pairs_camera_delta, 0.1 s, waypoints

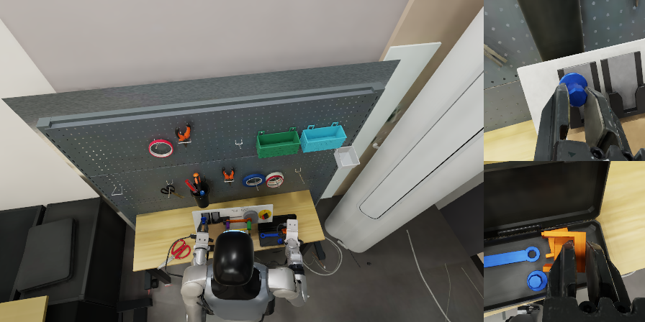R 239 349 1256, 14 -19 97, 99 8 -13, 8. L -173 279 1150, 1 -78 62, 93 23 28, 15. Camera 1328, 0 -57 -82

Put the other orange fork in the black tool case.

R: position x=+32 y=+19 z=+16 rotation rx=-9.3 ry=-0.3 rz=+9.5 grip=-8 | L: position x=+5 y=-1 z=+2 rotation rx=-0.1 ry=+0.7 rz=+0.4 grip=-14
